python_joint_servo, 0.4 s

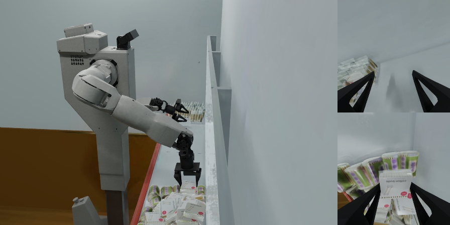R joints 41 -105 -12 93 -16 -9 54, 503 -580 94, 10 0 -100, 99 -6 10, 66. L joints -30 16 0 -133 -6 35 0, 444 255 95, 93 1 -37, -12 -94 -33, 89. Camera 547 -1812 876, -10 93 -34, 99 11 0
right.servo_j([0.710, -1.827, -0.208, 1.622, -0.284, -0.157, 0.942])
right.gripper.move(0.066)
left.servo_j([-0.524, 0.279, -0.005, -2.322, -0.109, 0.615, 0.006])
left.gripper.move(0.089)

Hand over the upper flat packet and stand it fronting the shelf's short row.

right.servo_j([0.567, -1.774, -0.158, 1.660, -0.233, -0.176, 1.030])
right.gripper.move(0.061)
left.servo_j([-0.522, 0.278, -0.010, -2.324, -0.112, 0.619, 0.003])
